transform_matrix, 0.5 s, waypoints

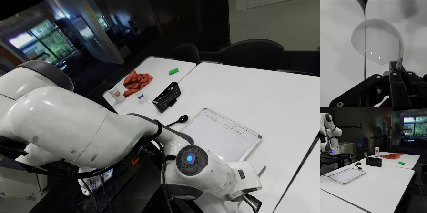R 340 -573 98, 20 -26 -94, 4 96 -26, 3. Camera 224 -607 703, 29 71 -64, 67 -63 -39
matrix: -0.980 0.037 0.196 0.340 -0.016 0.965 -0.263 -0.573 -0.199 -0.261 -0.945 0.098; gripper: 0.003

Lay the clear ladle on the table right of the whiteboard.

matrix: -0.974 0.045 0.223 0.349 -0.019 0.961 -0.277 -0.600 -0.227 -0.274 -0.935 0.028; gripper: 0.001
